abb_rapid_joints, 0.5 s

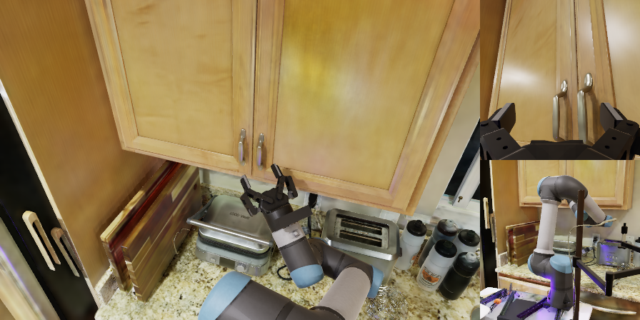R joints -194 -78 109 -266 -42 47, 503 199 594, 56 62 55, 74 -67 0, 85. Camera -208 11 1226, 74 25 -63, 32 -95 0
MoveAbsJ [-194.4,-78.0,108.8,-266.1,-42.4,46.8], vmax, fine, tool0;
g_MoveTo 84.9;

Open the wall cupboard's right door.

MoveAbsJ [-187.7,-74.0,103.4,-260.5,-47.4,40.4], vmax, fine, tool0;
